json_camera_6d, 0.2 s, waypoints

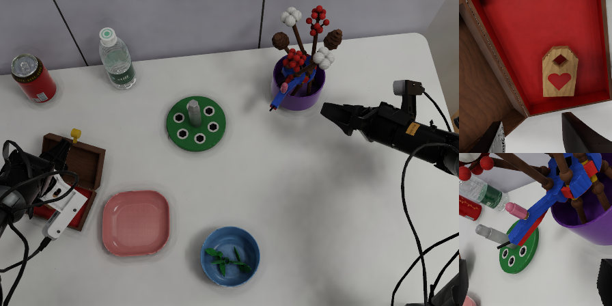R 202 -80 949, -77 -37 52, 57 -3 82, 85. L -353 54 987, -23 10 97, -53 82 -21, 40. Camera 1018, 0 -35 -94
{"right": {"position": [0.202, -0.080, 0.949], "rotation": [0.283, -0.930, -0.236, 0.571, -0.034, 0.820], "gripper": 0.085}, "left": {"position": [-0.353, 0.054, 0.987], "rotation": [0.820, 0.557, 0.133, -0.526, 0.824, -0.210], "gripper": 0.040}}

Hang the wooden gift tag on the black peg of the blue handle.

{"right": {"position": [0.202, -0.080, 0.949], "rotation": [0.283, -0.930, -0.235, 0.571, -0.033, 0.820], "gripper": 0.085}, "left": {"position": [-0.361, 0.070, 0.989], "rotation": [0.803, 0.585, 0.112, -0.542, 0.795, -0.272], "gripper": 0.040}}
